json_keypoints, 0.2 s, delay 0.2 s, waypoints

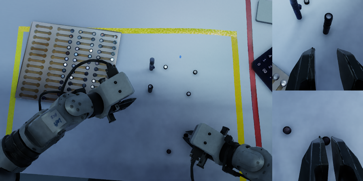R 174 -108 22, 30 64 -70, 90 -44 -2, 9. L 267 34 54, 34 -63 -70, -88 -48 1, 24. Camera 155 -1 689, 19 3 -98, 3 -100 -3
{"right": {"points": [137.3, -185.0, 106.2, 160.8, -101.1, 22.4, 187.0, -114.1, 21.8]}, "left": {"points": [226.4, 109.7, 138.1, 247.5, 23.4, 54.4, 286.4, 44.7, 54.0]}}

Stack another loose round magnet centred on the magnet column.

{"right": {"points": [146.3, -181.9, 116.5, 175.9, -98.3, 35.1, 193.8, -107.1, 34.9]}, "left": {"points": [224.5, 122.5, 140.5, 243.0, 34.3, 58.1, 283.1, 55.2, 57.1]}}
